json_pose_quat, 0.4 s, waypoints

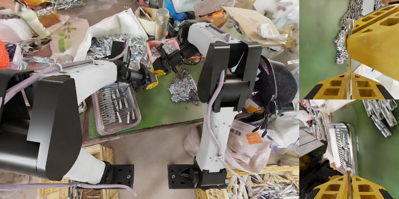R 405 -12 111, -18 81 -56, 10 -55 -83, 4. L 355 -19 102, 16 -81 -57, 14 -55 82, 2. Camera 56 7 550, 44 0 -90, 0 -100 0
{"right": {"position": [0.405, -0.012, 0.111], "rotation": [0.466, -0.879, -0.086, 0.056], "gripper": 0.004}, "left": {"position": [0.355, -0.019, 0.102], "rotation": [0.463, 0.880, 0.098, 0.040], "gripper": 0.002}}

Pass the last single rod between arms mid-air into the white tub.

{"right": {"position": [0.406, -0.014, 0.112], "rotation": [0.469, -0.878, -0.086, 0.053], "gripper": 0.015}, "left": {"position": [0.356, -0.019, 0.103], "rotation": [0.462, 0.880, 0.097, 0.040], "gripper": 0.000}}
